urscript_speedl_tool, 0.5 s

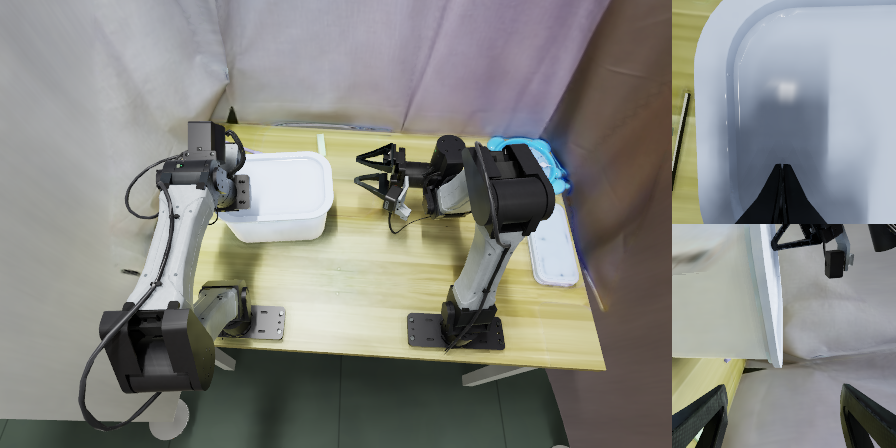R 67 683 492, -100 1 9, -1 -100 8, 69. L -204 684 421, -1 90 43, 100 -1 5, 2. Camera 833, 1 88 47, 100 -2 0

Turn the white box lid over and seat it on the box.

speedl(in_tool([0.000, 0.001, -0.001, -0.01, 0.00, -0.01]), a=5) # right
rq_move(74) # right
speedl(in_tool([-0.051, 0.054, -0.181, -0.15, -0.12, 0.29]), a=5) # left
rq_move(89) # left
